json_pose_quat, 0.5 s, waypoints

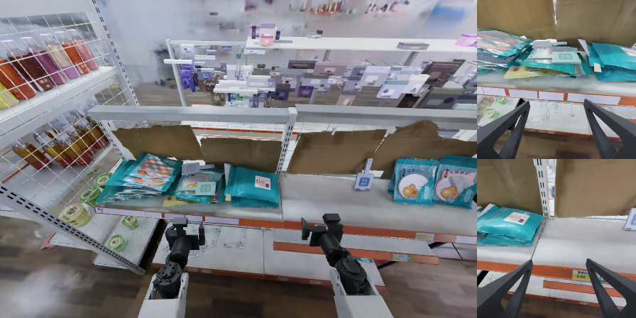R 444 -239 105, 93 2 -38, 2 -100 0, 89. L 436 247 88, 92 1 -39, 1 -100 0, 89. Base. Camera 155 59 723, 71 0 -70, 0 -100 0
{"right": {"position": [0.444, -0.239, 0.105], "rotation": [0.007, -0.830, -0.007, -0.558], "gripper": 0.089}, "left": {"position": [0.436, 0.247, 0.088], "rotation": [0.002, -0.835, -0.004, -0.551], "gripper": 0.089}, "base": [0.000, 0.000, 0.000]}

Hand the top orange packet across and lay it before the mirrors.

{"base": [0.024, 0.000, -0.004]}
